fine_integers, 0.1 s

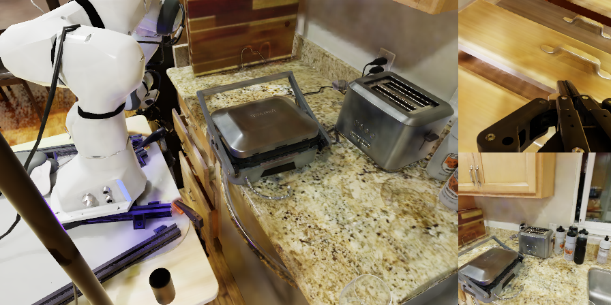R 247 468 -166, 54 -27 -80, -15 90 -40, 0. Camera 38 -569 664, 31 67 -68, 91 -42 0
24661,46816,-16639,-3443,25431,-4842,25

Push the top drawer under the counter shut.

24547,46987,-20900,-3671,26076,-4428,38
